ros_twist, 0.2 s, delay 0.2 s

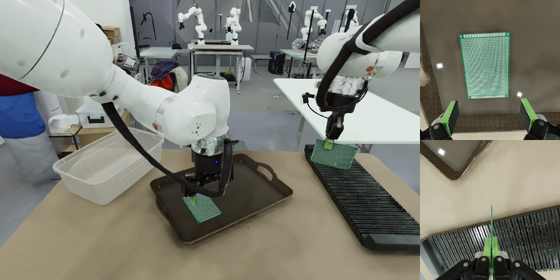R 595 -349 157, -14 10 -99, 93 -32 -17, 3. L 448 31 58, -1 0 -100, 50 -87 0, 87. Camera -51 24 515, 88 1 -47, 1 -100 1

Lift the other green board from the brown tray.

right_twist: {linear: {x: 0.028, y: -0.118, z: -0.070}, angular: {x: -0.26, y: -0.23, z: 0.57}}
right_gripper: {position: 0.000}
left_twist: {linear: {x: 0.000, y: 0.000, z: 0.000}, angular: {x: 0.00, y: 0.00, z: 0.00}}
left_gripper: {position: 0.087}
